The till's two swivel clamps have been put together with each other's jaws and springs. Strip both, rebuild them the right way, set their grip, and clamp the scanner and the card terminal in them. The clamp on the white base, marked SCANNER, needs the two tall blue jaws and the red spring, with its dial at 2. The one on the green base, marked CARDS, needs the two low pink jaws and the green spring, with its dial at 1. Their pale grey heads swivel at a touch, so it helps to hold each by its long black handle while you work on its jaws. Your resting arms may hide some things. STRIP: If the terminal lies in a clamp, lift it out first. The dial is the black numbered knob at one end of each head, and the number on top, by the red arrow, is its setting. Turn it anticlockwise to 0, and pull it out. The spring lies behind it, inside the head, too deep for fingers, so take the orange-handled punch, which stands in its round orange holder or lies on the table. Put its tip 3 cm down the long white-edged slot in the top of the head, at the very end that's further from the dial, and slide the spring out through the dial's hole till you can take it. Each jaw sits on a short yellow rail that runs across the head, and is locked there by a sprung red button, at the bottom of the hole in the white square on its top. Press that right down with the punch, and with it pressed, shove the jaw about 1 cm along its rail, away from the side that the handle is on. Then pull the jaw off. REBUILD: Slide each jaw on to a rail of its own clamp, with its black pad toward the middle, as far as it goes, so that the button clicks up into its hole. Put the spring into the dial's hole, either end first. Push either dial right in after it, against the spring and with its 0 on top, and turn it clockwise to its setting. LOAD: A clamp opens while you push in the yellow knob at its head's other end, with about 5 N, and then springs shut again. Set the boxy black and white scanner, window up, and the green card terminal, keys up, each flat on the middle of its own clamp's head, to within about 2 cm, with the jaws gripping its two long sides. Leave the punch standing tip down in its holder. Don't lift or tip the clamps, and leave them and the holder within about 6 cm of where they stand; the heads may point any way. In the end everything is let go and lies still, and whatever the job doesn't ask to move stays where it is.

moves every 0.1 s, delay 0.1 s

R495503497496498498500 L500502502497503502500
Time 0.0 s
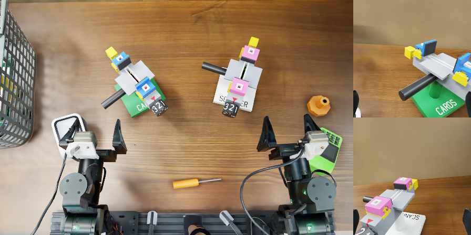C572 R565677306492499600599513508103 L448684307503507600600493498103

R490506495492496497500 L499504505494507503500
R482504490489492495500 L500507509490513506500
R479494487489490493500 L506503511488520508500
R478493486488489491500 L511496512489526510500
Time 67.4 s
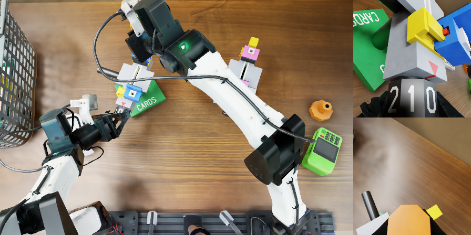C572 R472667359451564559576499565020 L462703318566540564565428477040

hold
R500503499
R500506499
R500508499
R500508499
R500508499
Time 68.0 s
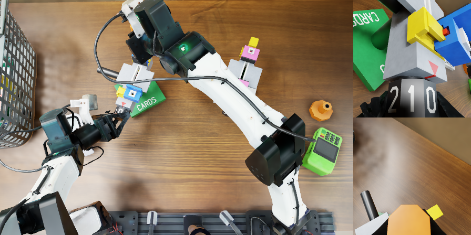C572 R472670359450564559576499565020 L462703318566540564565428477040

R501508499
R501506499
R501503499
R500500500
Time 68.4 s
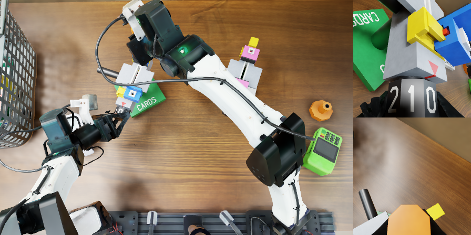C572 R472671359450564559576499565020 L462703318566540564565428477040

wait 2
R500505501
R499510501
R499514501
R499517501
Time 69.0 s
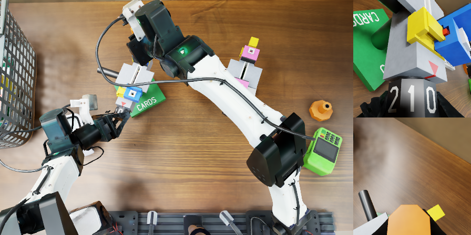C572 R472672359450563559576499565020 L462703318566540564565428477040

R500513500
R500513500
R503513499497501499490
R505513498497501499490
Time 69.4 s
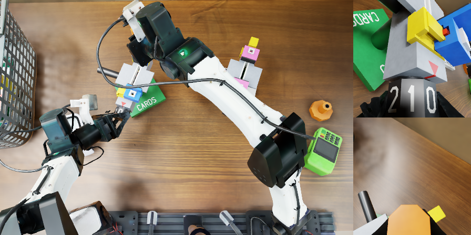C572 R472672359449562560576499565020 L462703318566540564565428477040

R507513498497500499490
R509514497497500498490
R510513497497501498490
R510513497497501497490
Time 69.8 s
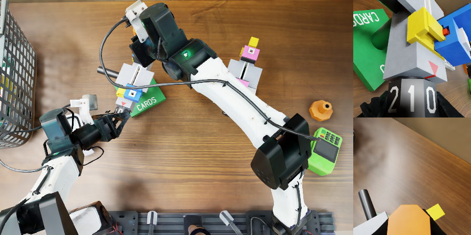C572 R473672358449562560576500565020 L462703318566540564565428477040

R507513498498501497490
R505513499498501497490
R503509501498501497490
R501505501498501498490
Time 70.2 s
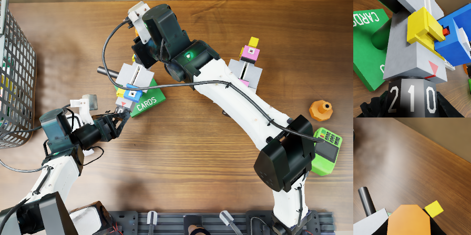C572 R474672358449562559576500565020 L462703318566540564565428477040

R500501501498501498490
R500498502498501498490
R499494503
R497491504
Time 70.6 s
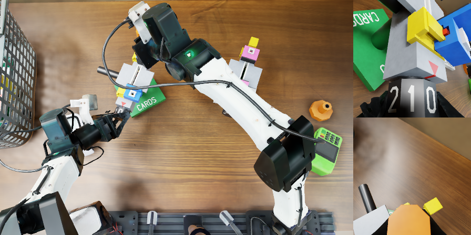C572 R475671357450564559576500565020 L462703318566540564565428477040

R496492505
R496493505
R495496505
R495500505
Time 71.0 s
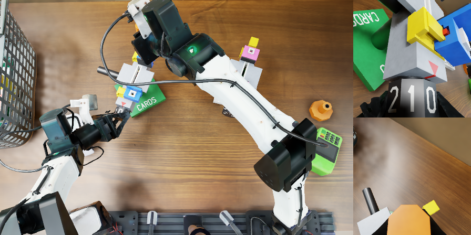C572 R475664357449562559576500565020 L462703318566540564565428477040

R495505506
R494510506
R494515505497500498490
R495517505497500498490
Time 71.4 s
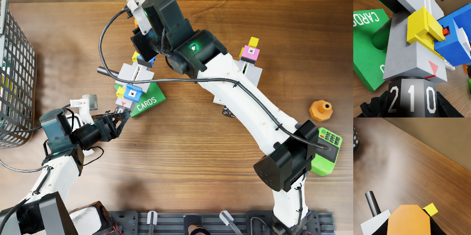C572 R475662357449562560576500565020 L462703318566540564565428477040

R495516506498500498490
R495515506
R496513504
R498507502
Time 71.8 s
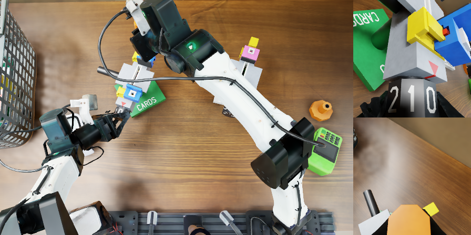C572 R474666358450564558576500565020 L462703318566540564565428477040

hold
R499497500
hold
hold
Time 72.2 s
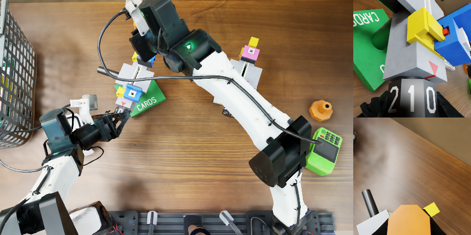C572 R474666358450564559576500565020 L462703318566540564565428477040

hold
R500492500
R500483499
R493482490504500499490
R487486479508501499490
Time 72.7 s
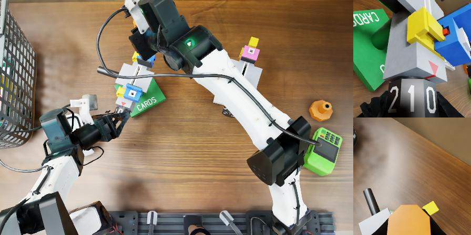C572 R474662358450564558576499565020 L462703318566540564565428477040

R483494468510501497490
R485494460511501496490
R494487471509502498490
R503490482508503498490
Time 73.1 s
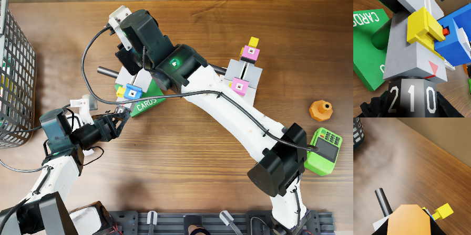C572 R465665348451562562574491567020 L462703318566540564565428477040

R506498489508503499490
R508501493506503499490
R507504493503502498490
R506502495
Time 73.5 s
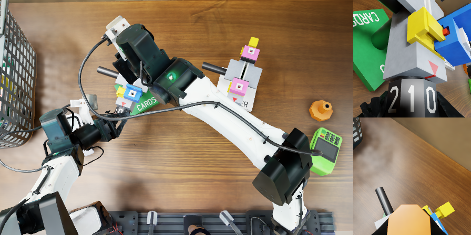C572 R466668347454560566575487565020 L462703318566540564565428477040

R506501497
R506499496
R506498497
R506497497
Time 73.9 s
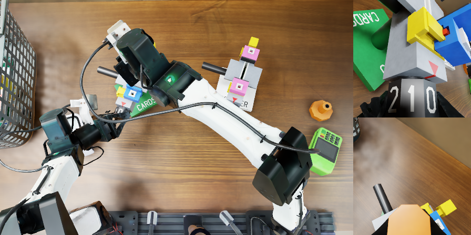C572 R466670347454559566575487565020 L462703318566540564565428477040

R507500498
R507501498
R507500498
R507498498
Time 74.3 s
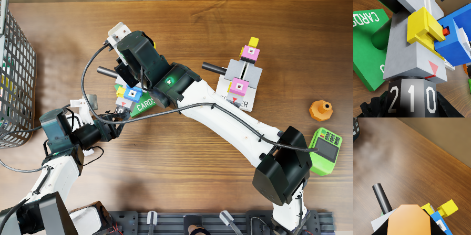C572 R466673348454559566575486565020 L462703318566540564565428477040

R507496497
R506494497
R506493497
R506493496
R506494497
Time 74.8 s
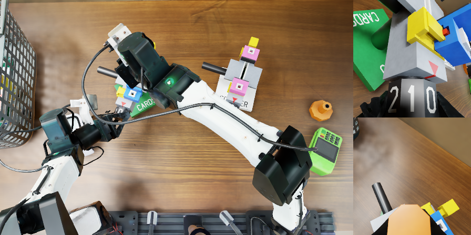C572 R466674347454559566575486565020 L462703318566540564565428477040

R505492497
R504490499
R502492499
R502498500
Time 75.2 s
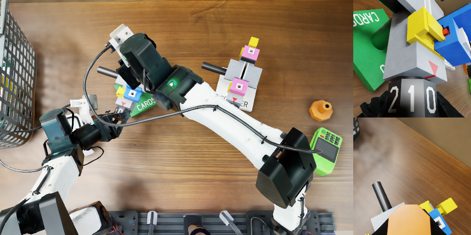C572 R467671347453557567575486564020 L462703318566540564565428477040

R501502500
R500504500
R500502500
R499502500
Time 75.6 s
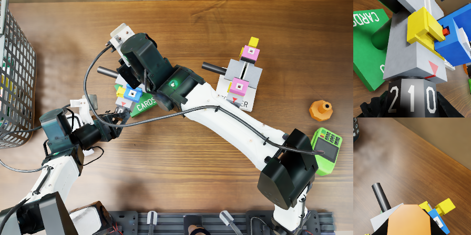C572 R467671347454557567576486564020 L462703318566540564565428477040

R499502500
R499502500
R499502500
R499502500
hold
R500504501
R501507501
R501510500
R502512500
R502508500
R501504501
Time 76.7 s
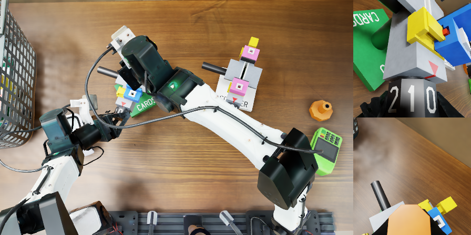C572 R468674346454558567575486564020 L462703318566540564565428477040

hold
hold
hold
hold
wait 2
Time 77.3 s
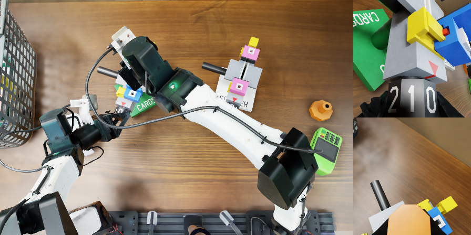C572 R468674347454558567576486564020 L462703318566540564565428477040

hold
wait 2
R500503499
R500505500
R500507500
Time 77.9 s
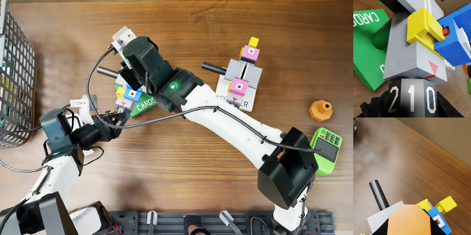C572 R468675347454558567576486564020 L462703318566540564565428477040

R500506501
R500507501
R500510500
R500509500
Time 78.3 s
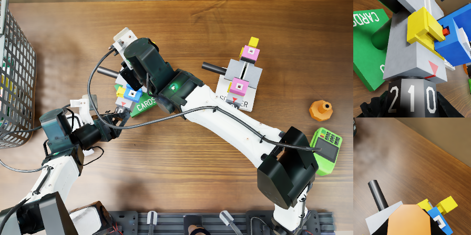C572 R468676348453556568576486564020 L462703318566540564565428477040

R501508499
R501506500
R501506500
R501506500
R501506500
R501506500
R501505500
R501505500
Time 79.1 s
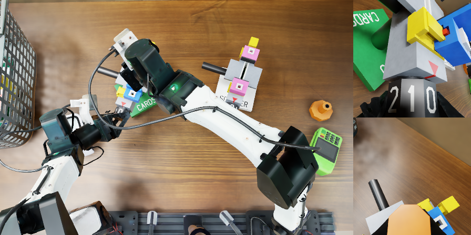C572 R468677347453557567575486564020 L462703318566540564565428477040

R501505500
R501504500
R501505500
R501504500
R501504500
R501504500
R501503500
R501503500
R501503500
R501503500
R501503500
R500503500
R501503501
R501503501
R500503500
R501503504
R502503508
R502505509
R503503511
R503501510
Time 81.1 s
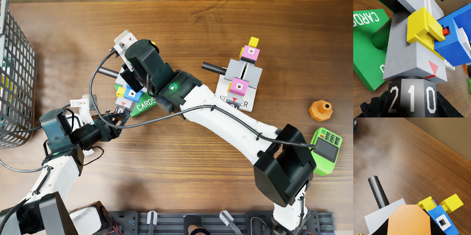C572 R468680348453559566575487565020 L462703318566540564565428477040

R503501509
R503502508
R503504508
R502505506
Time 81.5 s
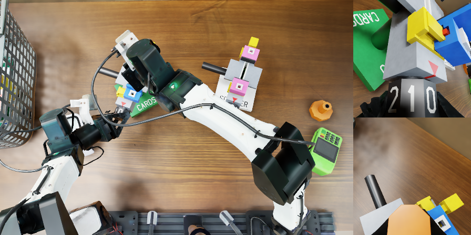C572 R468682349453559566575487565020 L462703318566540564565428477040

R502502506
R502500506
R502497505
R502496505
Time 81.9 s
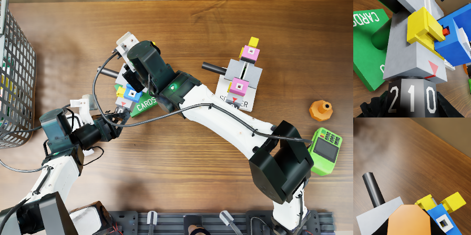C572 R468684349453559566575487565020 L462703318566540564565428477040

R502496505
R502496505
R502496505
R501496504
R501495503
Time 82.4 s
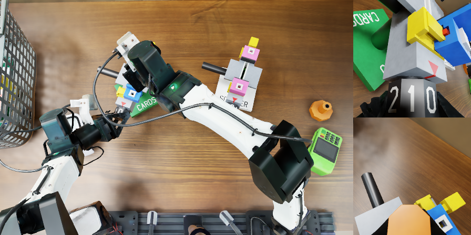C572 R468684350453559566575487565020 L462703318566540564565428477040

R501496502
R500495502
R500496502
R500496502
R500496501
R500496501
R500496501
R500496501
R500496501
R500496501
R500497501
R500497501
R500497501
R500497501
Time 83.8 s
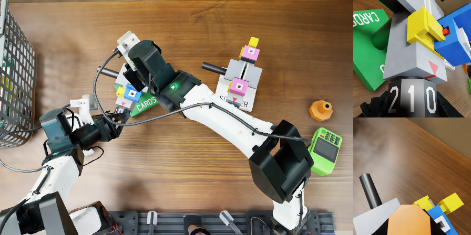C572 R469684350453558567575486564020 L462703318566540564565428477040

R500497501
R500497501
R500497501
R498497496498500502490 L498501496
R497498492495501502490 L497500492
R495498487493501503490 L496500488
R493499483491500505490 L498500486
R493500483492499504490 L500500488
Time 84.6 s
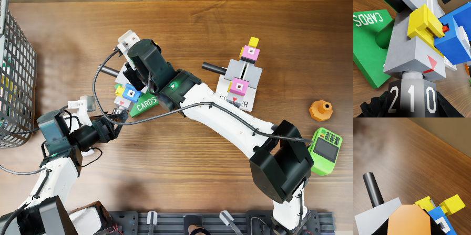C572 R469683350455560566577488563020 L460703316564541565567429479040

R490500481491498505490 L502501488501503498490
R489499478491497505490 L503501486501503498490
R487500476490497505490 L504500485501503497490
R488500478491496505490 L505500484501504497490
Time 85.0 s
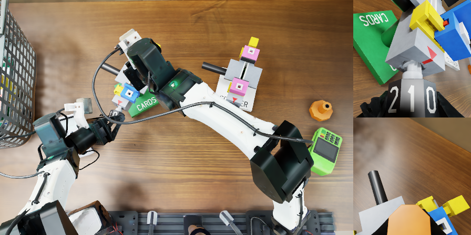C572 R469683349456561566579492561020 L458703315562542566569430480040

R489500479492495504490 L506500483501504496490
R489501480493495503490 L507500483501505496490
R489501480494494503490 L508500486501505496490
R488501480494494503490 L509498490502505496490
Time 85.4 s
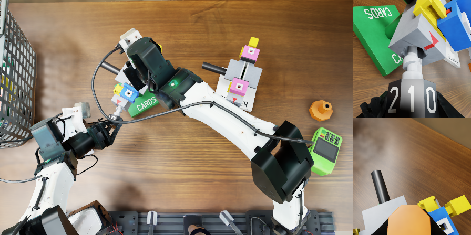C572 R470683349456562565580494560020 L457704312562543566569430480040

R488501480494494503490 L509497492502504496490
R489501481495495503490 L509497492502504495490
R491500484496495502490 L509498492501504495490
R494498489498497502490 L509498492501504495490
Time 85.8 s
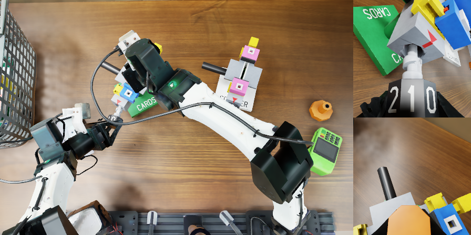C572 R468684346453564561578497562020 L457704312563542565568430479040

R497498494 L506498494501503496490
R498498495 L503498497
R500500496 L501498499
R501501498 L500498501
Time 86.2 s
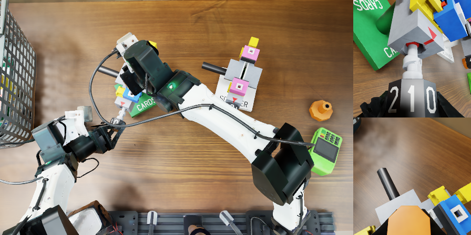C572 R467683345452564560577499564020 L459704310567540563565427477040

L499497501
L499498501
L499498502
L499498502
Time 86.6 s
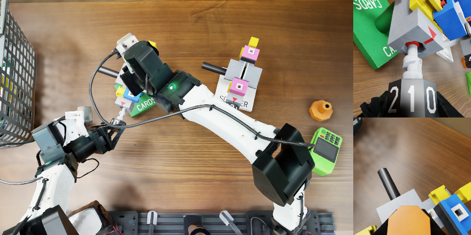C572 R467683344451563560577499564020 L459704309567540563565427477040

L499498502
L499498502
L499498502
L499498502
R498501496 L498498498
R496502491 L497498495
R495502487499501499490 L496498490
R494502486 L495498488
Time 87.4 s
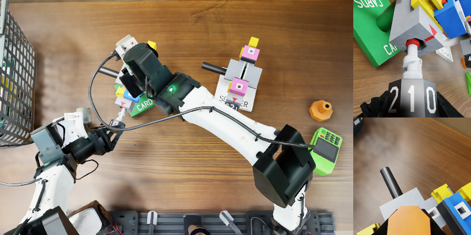C572 R466683342451564560577499564020 L458704307567540563564426480040

R494501487 L494497486503501502490
R494500488 L493496485504501503490
R496499493 L493495486506502504490
R497499499 L492494489508502505490
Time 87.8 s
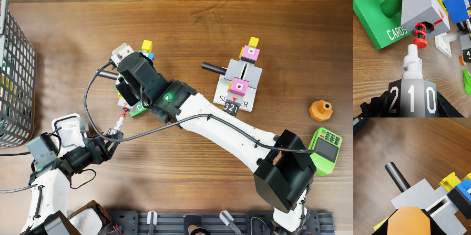C572 R464684337452565558577499564020 L457705300567541562562423484040

R498499503 L493493495508503505490
R498499503 L494492501508503505490
R498499503 L496493504506502504490
R498495504 L498495504504501502490
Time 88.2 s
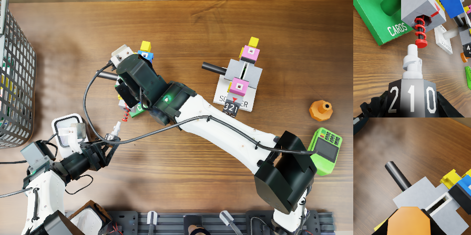C572 R465684336452566559577499564020 L456705299566540563565427478040

R498491504 L498496503
R498488504 L499496502
R497485504 L499496502
R496483505 L499497502
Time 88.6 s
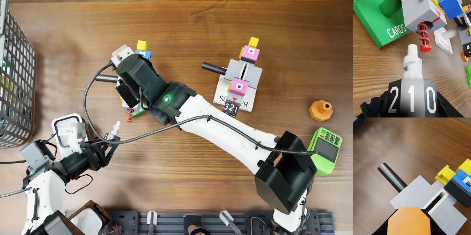C572 R466684336455567559578498563020 L455704299566540564565428477040

R494480505502499503490 L499498501
R493478505502499504490
R492477505502499504490
R492479505502498504490
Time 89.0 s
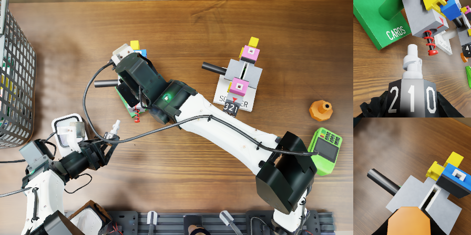C572 R466682336456568559578497562020 L455703299566539564565428477040

R492481505502498505490
R492483505502498505490
R492484505502498504490
R492484505502498504490
R492483505502498505490
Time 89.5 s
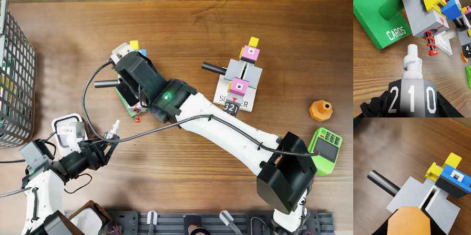C572 R466681336455567559578497562020 L455703299566539564565428477040

R493487504502499504490
R495490504502499503490
R497493504
R499496504
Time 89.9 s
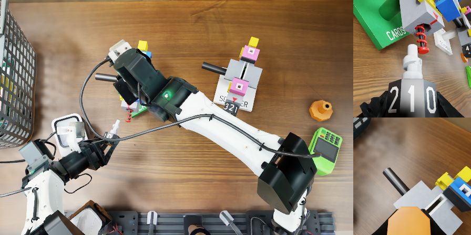C572 R464678337452565558577499564020 L455703299566539564565428477040

R500499504
R501500504
R502502503
R502503502
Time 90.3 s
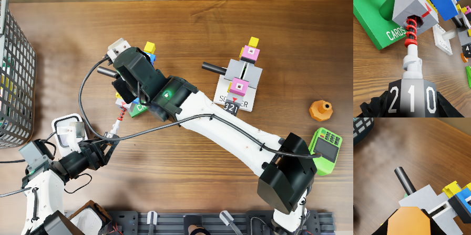C572 R463677337451564559577500564020 L455703299566539564565428477040

R502504502
R502504501
R502504501
R501504501
R501504500
R501504500
R501500500 L500492497499499501490
R501495501 L499483493500498503490
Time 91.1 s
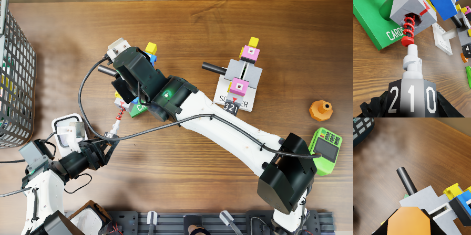C572 R463677337451564559577500564020 L456702298566539564565427478040

R501489501 L503479497501494511490
R501484501 L508482503501490518490
R502476503 L520492505496486518490
R502468504 L528510503489480513490
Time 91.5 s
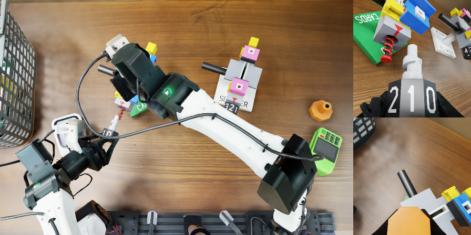C572 R464671337451565558576500564020 L460689300557541571579449466040

R501466506 L526527505485473510490
R501472507 L518535511486466512490
R501489506 L498533515488465511490
R500502505 L494534518493464514490
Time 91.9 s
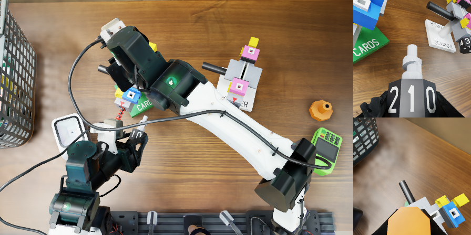C572 R464657338450562560577500564020 L478692298549551571585455473040

R501510503498500497490 L498535519497466518490
R501512502497500497490 L498532516499470517490
R501510502498501498490 L496531515502470519490
R501509502 L501524517506471519490
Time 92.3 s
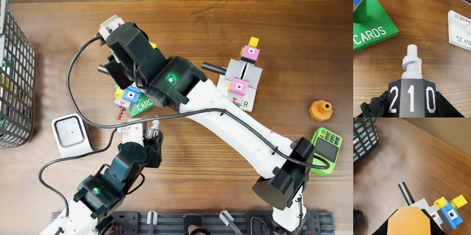C572 R464658338450563560577499564020 L486705302524563574596472493040

R501509502 L503517516508475516490
R501509502 L502514516510476516490
R501508502 L502512515512478515490
R501505501 L502509513511481513490
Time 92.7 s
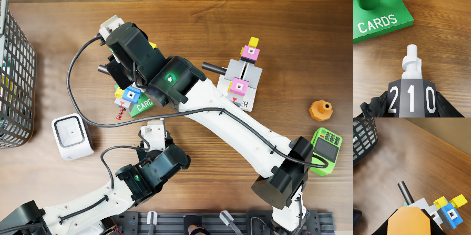C572 R464659339451564559577499564020 L490714304502566575599490506040

R501502500 L497508510511484510490
R501502499 L495506508511486508490
L493508505510489508490
L493507504509491507490
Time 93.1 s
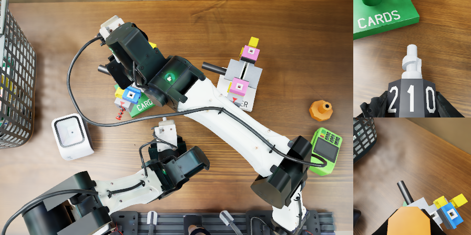C572 R464660339451564559577499564020 L491720306488563577599499517040

L493501504509493506490
L495500504508495504490
L496500503508496503490
L495503502507496503490
